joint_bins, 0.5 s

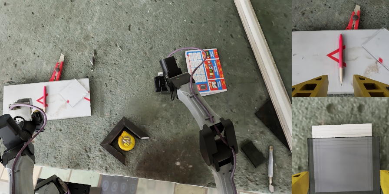R joints 29 137 113 -43 7 14, 493 -56 29, 39 8 -92, 24 -97 1, 80. L joints 37 60 27 -6 20 15, 276 448 114, 78 17 -60, 21 -98 0, 29. Camera 59 -7 1053, 33 4 -94, 13 -99 0

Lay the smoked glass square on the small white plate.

127 130 130 128 127 127 186 128 128 128 128 128 128 82
